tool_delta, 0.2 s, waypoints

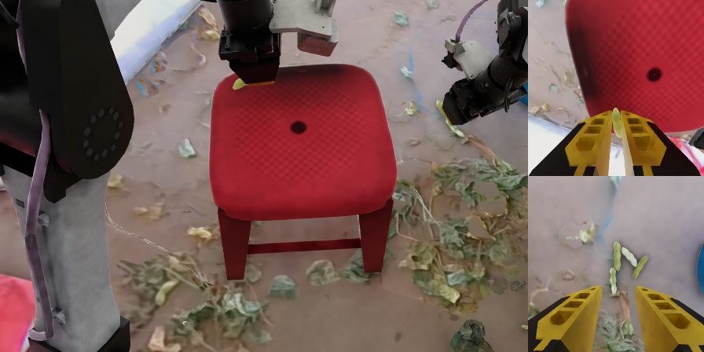R 321 634 537, -9 95 30, 92 -4 40, 42. L -26 421 433, 13 99 1, -4 2 -100, 11. Camera 687, -5 84 54, 100 6 0

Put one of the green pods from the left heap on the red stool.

R498492511503499499498 L507499501502502502497
